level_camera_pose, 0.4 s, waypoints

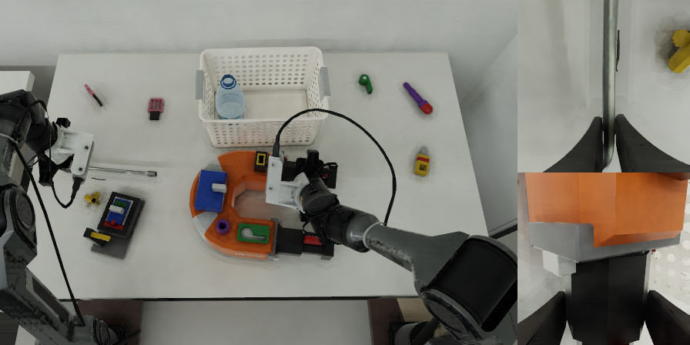R 102 806 329, -7 75 66, 9 -65 75, 54. L -397 811 353, 1 100 -2, -8 -2 -100, 8. Camera 856, 1 92 39, 100 -1 0
R526702332493575566509435575054 L401703338501600498492498400008

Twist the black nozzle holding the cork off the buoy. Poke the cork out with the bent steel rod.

R526701333496573568510433573040 L401701339500600500491500400000
